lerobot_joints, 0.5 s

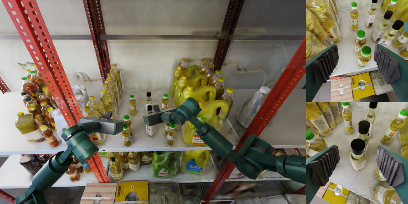R joints -50 92 58 -81 -4 71 30, 625 -18 202, 72 27 -64, 35 -94 0, 54. L joints 51 95 -52 -102 12 97 -40, 546 175 237, 75 -16 -64, -20 -98 1, 54. Torso joints 273. Base. Camera 55 1 757, 78 -2 -63, -2 -100 1
{"right_j1.pos": -49.6, "right_j2.pos": 92.3, "right_j3.pos": 58.0, "right_j4.pos": -81.2, "right_j5.pos": -3.7, "right_j6.pos": 71.4, "right_j7.pos": 29.6, "right_grip.pos": 68, "left_j1.pos": 51.0, "left_j2.pos": 94.7, "left_j3.pos": -51.6, "left_j4.pos": -101.8, "left_j5.pos": 12.2, "left_j6.pos": 96.8, "left_j7.pos": -39.7, "left_grip.pos": 68, "t1.pos": 273.0, "forward.pos": 0.0, "left.pos": 0.0, "turn_left.pos": 0.0}

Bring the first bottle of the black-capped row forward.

{"right_j1.pos": -47.9, "right_j2.pos": 93.4, "right_j3.pos": 59.0, "right_j4.pos": -70.4, "right_j5.pos": -3.8, "right_j6.pos": 62.8, "right_j7.pos": 28.9, "right_grip.pos": 65, "left_j1.pos": 51.0, "left_j2.pos": 94.7, "left_j3.pos": -51.6, "left_j4.pos": -101.8, "left_j5.pos": 12.2, "left_j6.pos": 96.8, "left_j7.pos": -39.7, "left_grip.pos": 67, "t1.pos": 273.0, "forward.pos": 0.0, "left.pos": 0.0, "turn_left.pos": 0.0}
